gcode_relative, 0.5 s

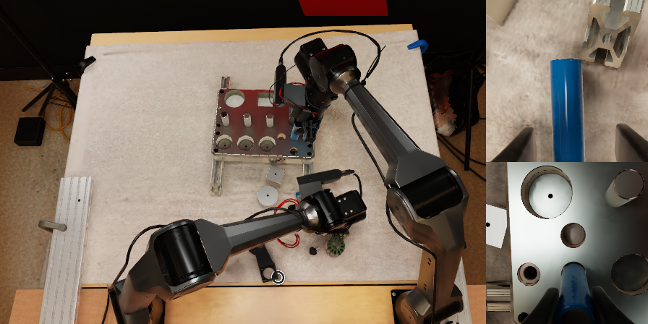R 390 -61 116, -5 27 -96, 100 -6 -7, 18. L 217 -74 20, 36 10 -93, 20 -98 -3, 44. Camera -40 9 987, 37 6 -93, 0 -100 -7

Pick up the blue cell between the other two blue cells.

T1 G91 G1 X-2.3 Y5.8 Z-9.0 A-1.0 B-0.8 C0.0 S0.0
T2 G91 G1 X0.2 Y-0.5 Z0.1 A0.0 B0.0 C0.0 S44.9
